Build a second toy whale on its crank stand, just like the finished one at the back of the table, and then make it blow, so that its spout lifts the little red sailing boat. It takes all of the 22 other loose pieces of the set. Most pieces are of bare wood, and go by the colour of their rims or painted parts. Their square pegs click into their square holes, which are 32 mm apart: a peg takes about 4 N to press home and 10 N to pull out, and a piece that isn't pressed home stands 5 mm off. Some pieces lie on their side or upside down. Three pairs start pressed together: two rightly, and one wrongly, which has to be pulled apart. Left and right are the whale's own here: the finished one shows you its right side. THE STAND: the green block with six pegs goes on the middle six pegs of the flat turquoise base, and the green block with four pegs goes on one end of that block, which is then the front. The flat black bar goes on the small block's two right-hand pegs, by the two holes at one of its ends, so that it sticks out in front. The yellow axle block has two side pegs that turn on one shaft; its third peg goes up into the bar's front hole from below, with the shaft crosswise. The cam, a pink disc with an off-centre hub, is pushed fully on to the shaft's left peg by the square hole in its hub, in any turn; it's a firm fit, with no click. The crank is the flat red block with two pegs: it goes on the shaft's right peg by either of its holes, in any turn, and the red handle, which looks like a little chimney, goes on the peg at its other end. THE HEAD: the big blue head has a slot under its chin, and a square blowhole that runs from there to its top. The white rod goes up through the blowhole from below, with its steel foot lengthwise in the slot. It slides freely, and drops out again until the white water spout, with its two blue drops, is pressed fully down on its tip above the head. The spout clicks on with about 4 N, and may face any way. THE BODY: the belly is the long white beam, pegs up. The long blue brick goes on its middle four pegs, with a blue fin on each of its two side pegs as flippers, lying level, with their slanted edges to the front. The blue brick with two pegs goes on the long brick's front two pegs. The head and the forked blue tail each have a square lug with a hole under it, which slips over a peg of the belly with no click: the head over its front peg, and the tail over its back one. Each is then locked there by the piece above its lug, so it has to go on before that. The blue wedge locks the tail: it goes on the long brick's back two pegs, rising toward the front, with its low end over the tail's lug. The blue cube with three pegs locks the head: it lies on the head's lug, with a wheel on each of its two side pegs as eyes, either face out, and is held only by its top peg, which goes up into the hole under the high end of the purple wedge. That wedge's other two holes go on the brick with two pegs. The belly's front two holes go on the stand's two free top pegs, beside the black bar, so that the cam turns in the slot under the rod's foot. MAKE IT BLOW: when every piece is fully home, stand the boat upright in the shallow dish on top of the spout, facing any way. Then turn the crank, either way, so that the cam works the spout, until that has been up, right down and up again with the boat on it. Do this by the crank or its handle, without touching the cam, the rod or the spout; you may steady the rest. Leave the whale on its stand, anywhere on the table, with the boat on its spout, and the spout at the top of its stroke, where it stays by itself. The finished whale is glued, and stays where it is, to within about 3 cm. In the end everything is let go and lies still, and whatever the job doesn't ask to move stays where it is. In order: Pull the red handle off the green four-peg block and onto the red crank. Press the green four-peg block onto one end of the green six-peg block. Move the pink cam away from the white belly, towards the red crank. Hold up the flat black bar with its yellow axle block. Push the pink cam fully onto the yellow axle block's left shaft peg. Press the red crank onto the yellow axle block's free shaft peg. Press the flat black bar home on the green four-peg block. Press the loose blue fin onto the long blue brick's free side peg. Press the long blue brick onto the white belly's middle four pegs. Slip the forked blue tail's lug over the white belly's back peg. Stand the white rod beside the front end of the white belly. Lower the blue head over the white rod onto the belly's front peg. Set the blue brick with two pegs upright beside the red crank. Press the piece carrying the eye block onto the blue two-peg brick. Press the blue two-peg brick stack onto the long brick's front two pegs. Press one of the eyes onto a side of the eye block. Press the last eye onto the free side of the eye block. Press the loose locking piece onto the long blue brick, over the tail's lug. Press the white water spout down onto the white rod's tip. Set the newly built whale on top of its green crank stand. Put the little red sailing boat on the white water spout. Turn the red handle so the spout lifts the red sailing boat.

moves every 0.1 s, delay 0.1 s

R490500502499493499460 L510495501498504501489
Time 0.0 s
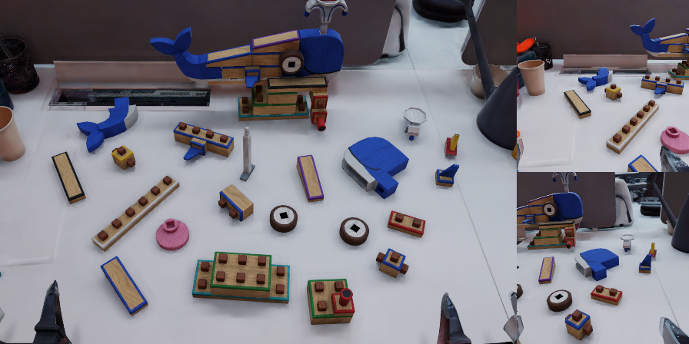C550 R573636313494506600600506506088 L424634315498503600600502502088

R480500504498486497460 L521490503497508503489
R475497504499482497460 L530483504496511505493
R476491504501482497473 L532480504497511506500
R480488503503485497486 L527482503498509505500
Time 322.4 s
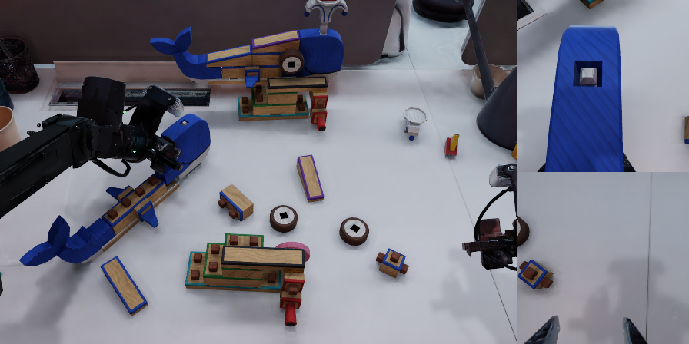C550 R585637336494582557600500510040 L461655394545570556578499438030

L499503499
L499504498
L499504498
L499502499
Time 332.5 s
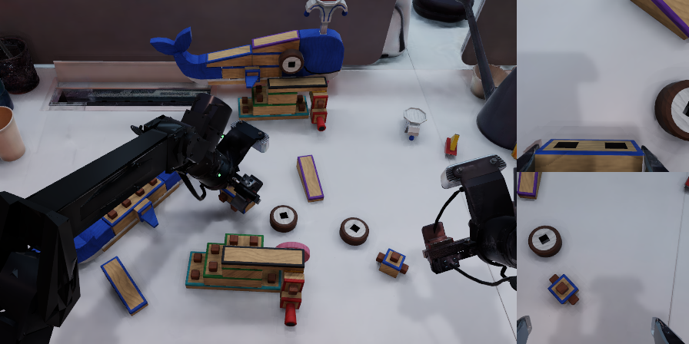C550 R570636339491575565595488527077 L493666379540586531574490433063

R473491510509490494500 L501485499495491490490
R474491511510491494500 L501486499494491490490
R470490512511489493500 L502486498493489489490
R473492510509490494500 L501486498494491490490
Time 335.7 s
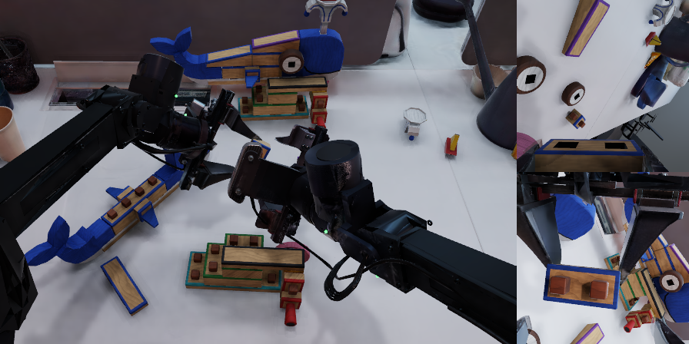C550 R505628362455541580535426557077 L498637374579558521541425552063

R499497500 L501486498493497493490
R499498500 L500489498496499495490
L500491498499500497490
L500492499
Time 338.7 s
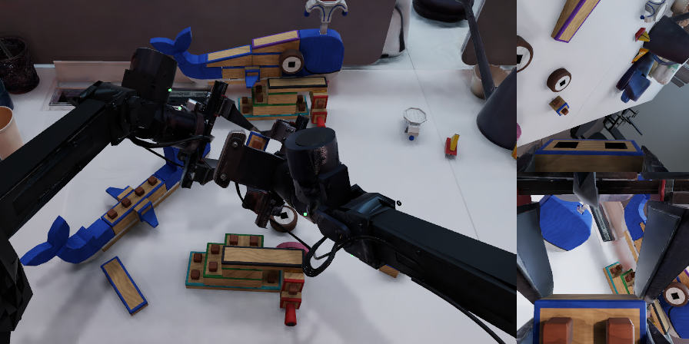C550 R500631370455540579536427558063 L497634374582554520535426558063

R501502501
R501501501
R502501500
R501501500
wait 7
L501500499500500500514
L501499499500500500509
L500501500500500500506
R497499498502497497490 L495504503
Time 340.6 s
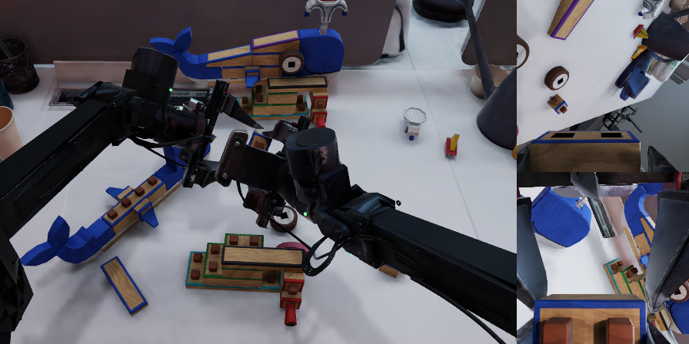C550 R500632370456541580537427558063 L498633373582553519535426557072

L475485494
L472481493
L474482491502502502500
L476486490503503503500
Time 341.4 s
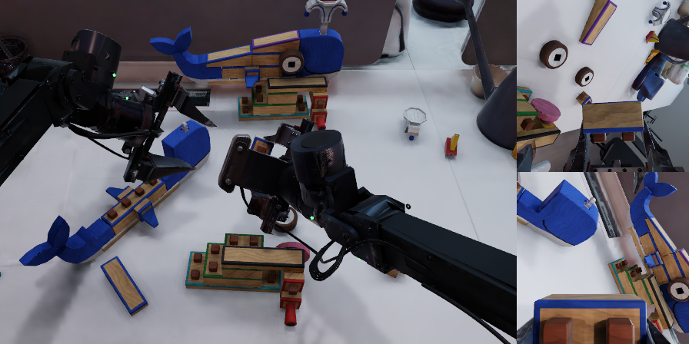C550 R503629364454544577535429562063 L476626366574564521548428549072

R521498473489498499490 L475507488507504513500
R522501472488498499490 L477507489507505512500
R523501469487498499490 L477506488507505512500
R524500467486498499490 L476506488507505512500
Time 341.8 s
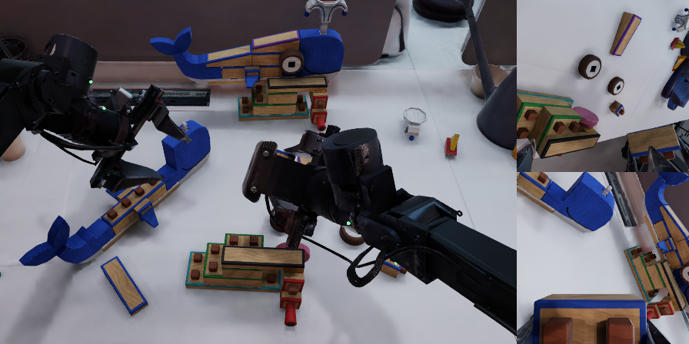C550 R511627354452554569532438571063 L468628362565572523562432540072

R524501466486498499490 L474506489507504512500
R524503465485497499490 L474507489507504512500
R524503465485497499490 L475506488508504512500
R524508466485497498490 L475506489508504513500
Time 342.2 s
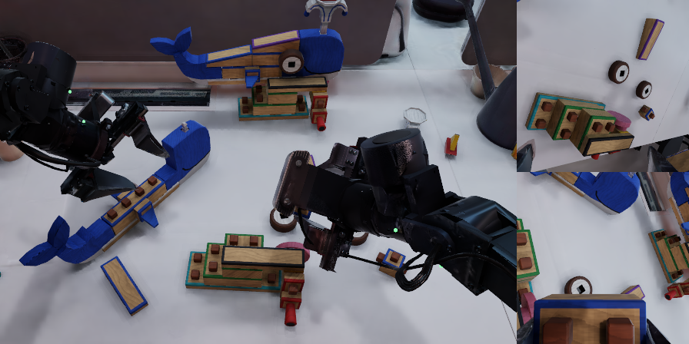C550 R520626343451564559530449581063 L458630357556579527572438531072

R524514467486497498490 L475505490508505513500
R524518467486497498490 L475506491508505512500
R520526473486497498490 L475506490508504512500
R516532479486496499490 L475505491508504513500
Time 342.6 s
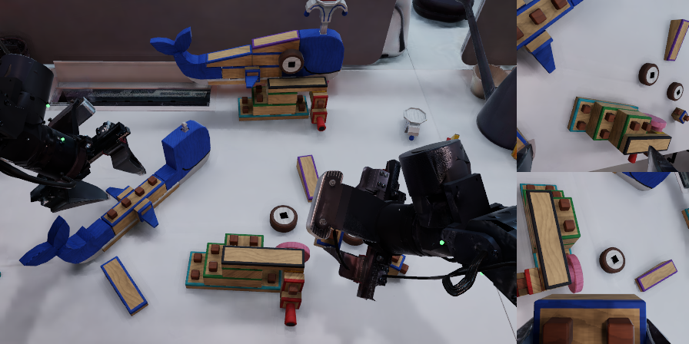C550 R529630333451573547527462588063 L449632352545583532582447522072

R515537482486496499490 L475505492508504513500
R513538485486496499490 L475506491508504512500
R510539487486496499490 L474506491508505512500
R509540488486496499490 L474505491508505513500
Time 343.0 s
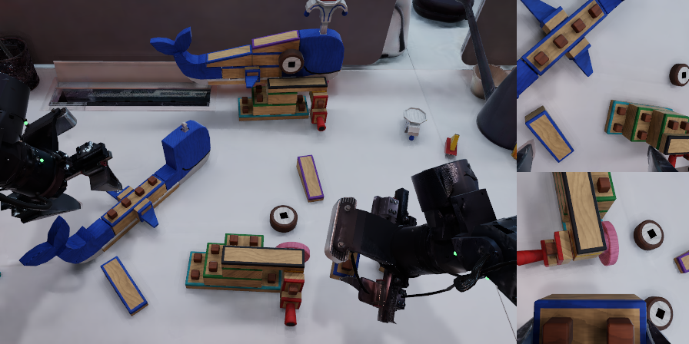C550 R534644328450580533523475594063 L440633348535586537590458513072

R509540489486496499490 L474505491508505513500
R509539489486496500490 L473505490508504514500
R508535489487497500490 L475505492507504513500
R506532489488497500490 L472505491508505514500
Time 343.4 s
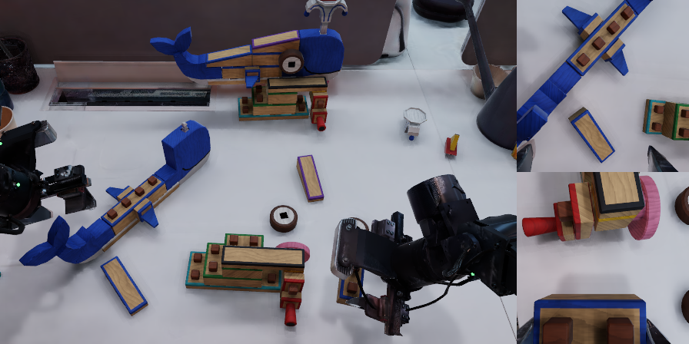C550 R538658326451585519520490597063 L431635343524587544596471505072

R504528491489497500490 L471506490509505514500
R503521492491497501490 L476504492507504512500
R502515493494498501490 L480503495506504510500
R500511494497499502490 L482503496505503509500
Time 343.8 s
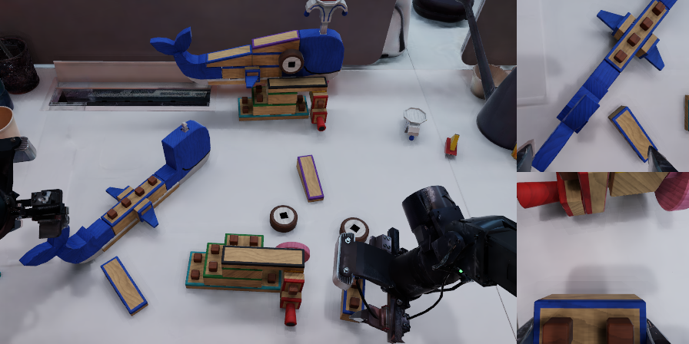C550 R540666325451587511517498598063 L422636339514585550599485498072

R499511494497499501490 L483503496505503509500
R499510494497500501490 L487502497504503507500
R500507495497500501490 L491502498503502505500
R500504495497500501490 L492501499502501504500
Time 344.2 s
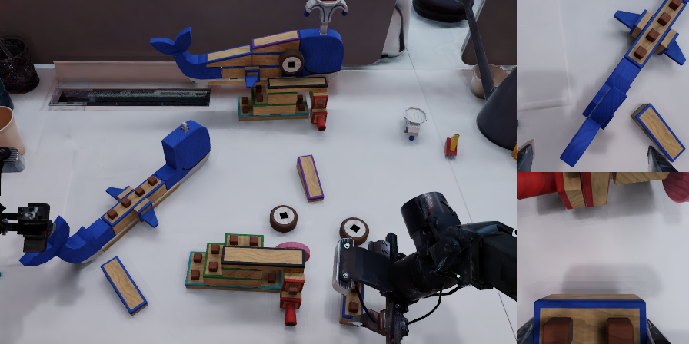C550 R540669325451587510517498599063 L418637337509584554600493494072

R499502495497500501490 L492501499502501504500
R499501494497500501490 L491502499502501505500
R500501494497500501490 L491502498502501505500
R500501494 L491502498503501504500
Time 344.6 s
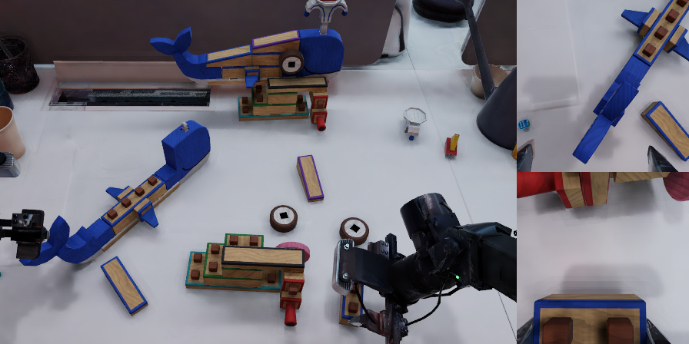C550 R539669324451586510517499599063 L415637336506583556600497493072

R500501496 L493501500502501503500
R500501498 L496501501
L499501502
hold
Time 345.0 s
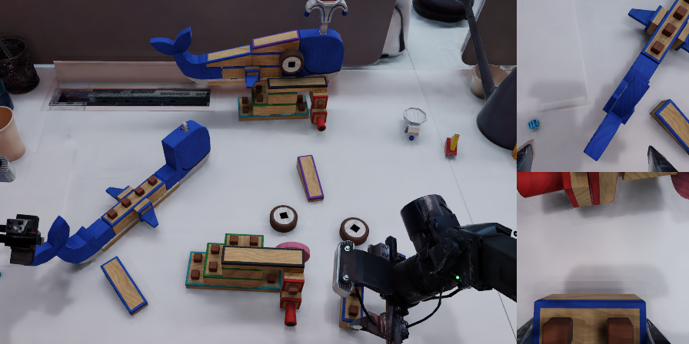C550 R539670324450586508517500599063 L414638336505582557600499492072

hold
hold
hold
hold
hold
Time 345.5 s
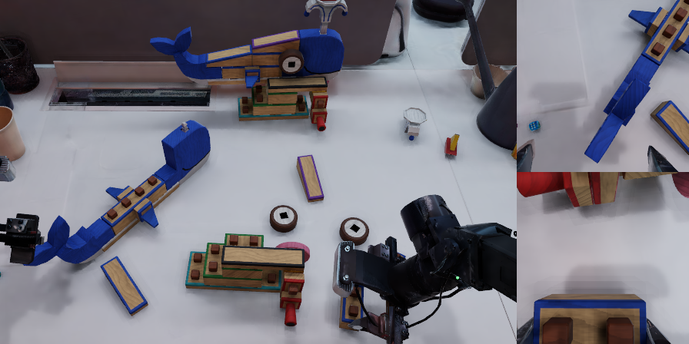C550 R539670324450586508517500599063 L414638336505582557600500492072

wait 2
R500503500
R499506500500500499490
R499506501500499498490
R500505503
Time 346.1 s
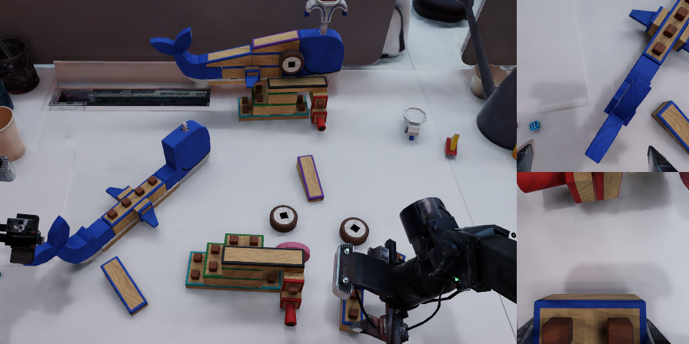C550 R539671323451587507517502599063 L414638336505582557600500492072

R501503503
R501501504
R501500504
R501500504
R501500504
R501500504
R501500503
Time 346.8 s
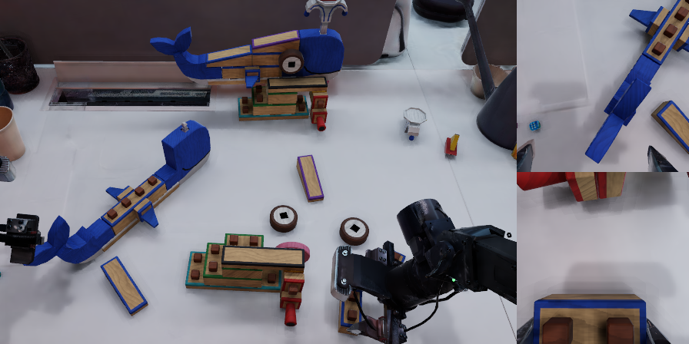C550 R539672323451587507516502599063 L414638336505582557600500492072

R501500502
hold
hold
R500500500500500499514
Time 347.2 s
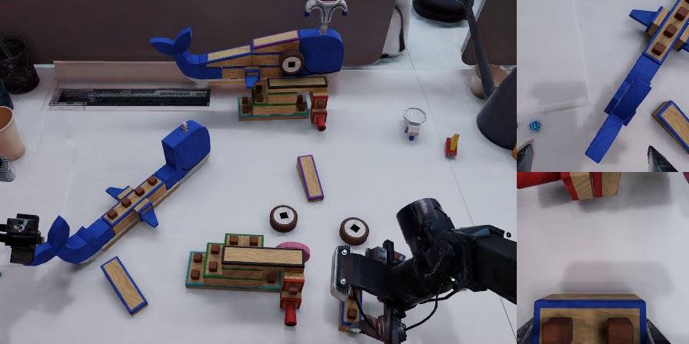C550 R539672323452587507516501599063 L414638336505582557600500492072

R500500500500500499511
R500500500500500500508
hold
hold
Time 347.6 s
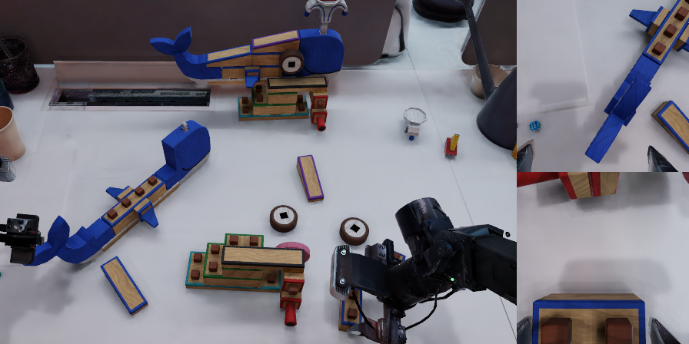C550 R539672324453588508516500599073 L414638336505582557600500492072

hold
R505489498
R510479497
R510468503501507503473
R507465509502514504473
R503476508501512504483
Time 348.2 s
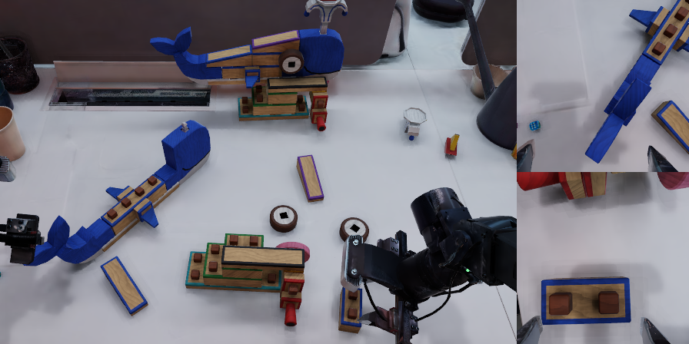C550 R543663325452587513524498597049 L414638336505582557600500492072

R498482517501513504500
R494484526501516504500
R494486524502514503500
R493492527502515502500
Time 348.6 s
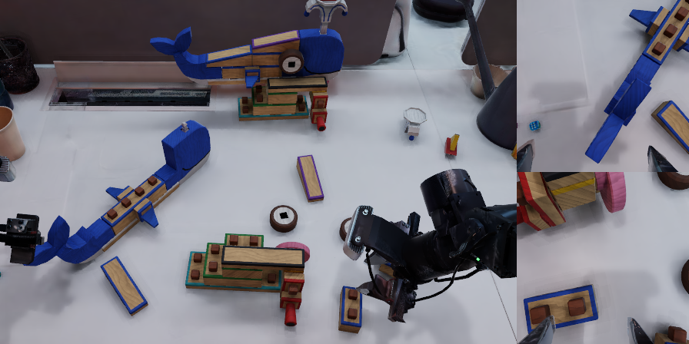C550 R541657333451584523539497592046 L414638336505582557600500492072

R493495532502517503500
R494495528503514502500
R494495530503515503500
R493497534503518503500
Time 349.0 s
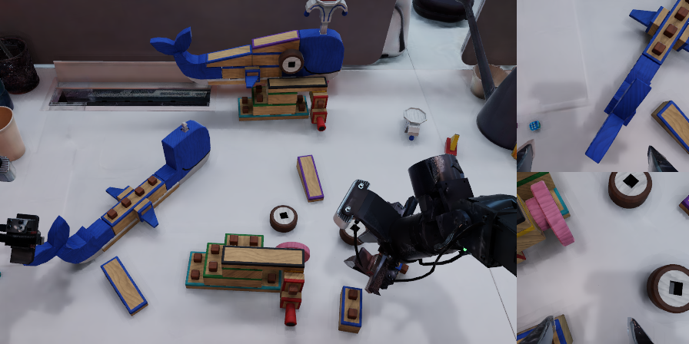C550 R539656342454582533555498584046 L414638336505582557600500492072

R494497529503514503500
R494496530504515503500
R493496536504518503500
R494496529504515502500
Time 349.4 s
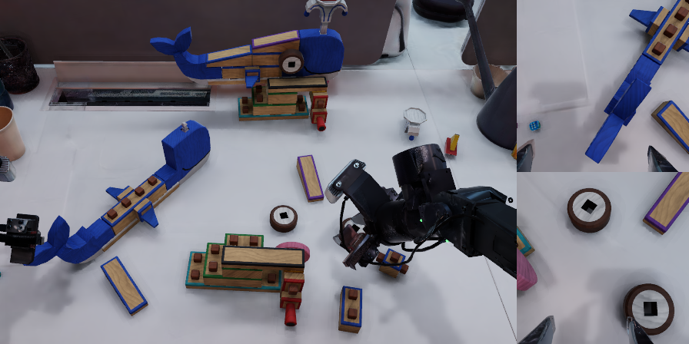C550 R536656353459580543570497571046 L414638336505582557600500492072

R495496531504516503500
R494496536504518504500
R495496530504514503500
R494497530504515503500
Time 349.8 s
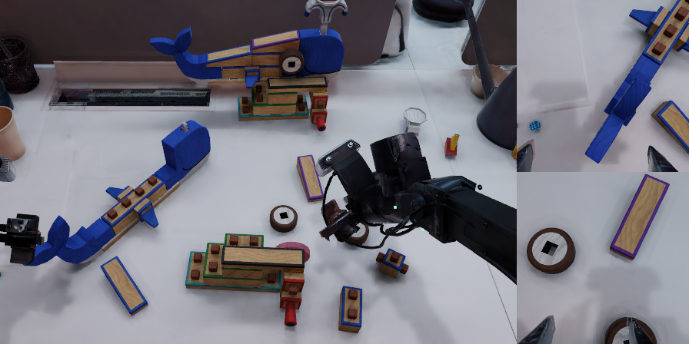C550 R533656364465578553582497558046 L414638336505582557600500492072

R493499535504518503500
R494499529504515503500
R496503528504516503500
R496506530505517503500
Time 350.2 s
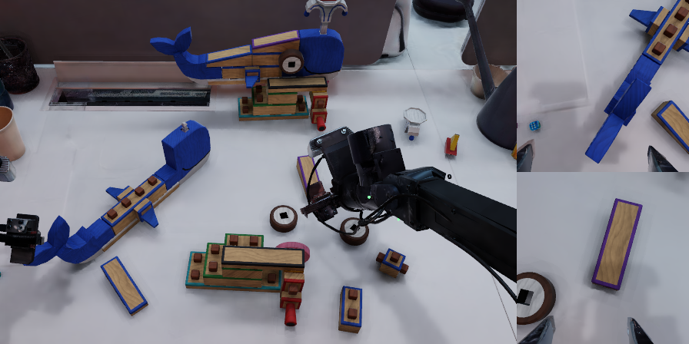C550 R531658374473575560591499542046 L414638336505582557600500492072

R496505526505515503500
R497506520504512503500
R498504520504511503500
R498505518504511502500
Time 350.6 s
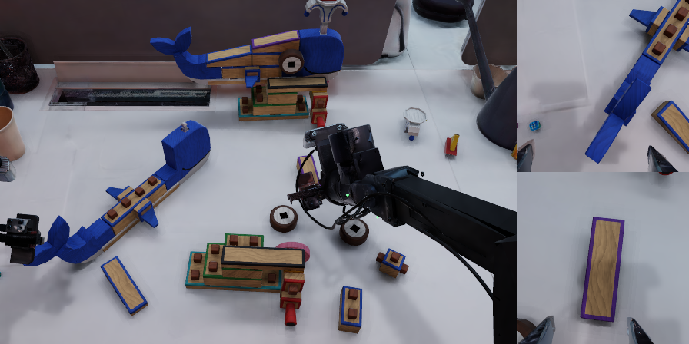C550 R529663381481573566596500528046 L414638336505582557600500492072

R498504514504509502500
R499500511504507501500
R500498511503505501500
R500498510503503501500
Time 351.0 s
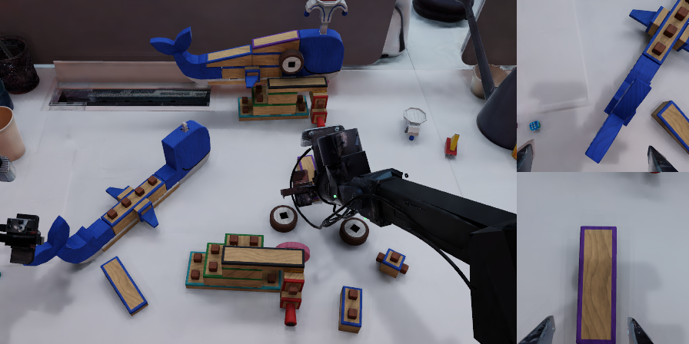C550 R529666384485572568598501521046 L414638336505582557600500492072

R500500509
R500501509
R500501510
R500498509
